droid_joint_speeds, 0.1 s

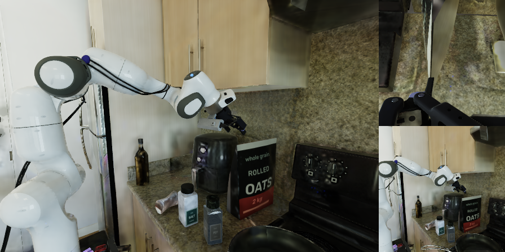R joints -34 -4 21 -117 19 158 -25, 685 -151 386, 71 -6 -70, 8 100 0, 89. Camera 25 -647 530, 61 78 -14, 79 -62 -2

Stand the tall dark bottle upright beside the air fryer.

[0.00, -0.07, 0.01, -0.04, 0.03, -0.05, -0.03, 0.00]
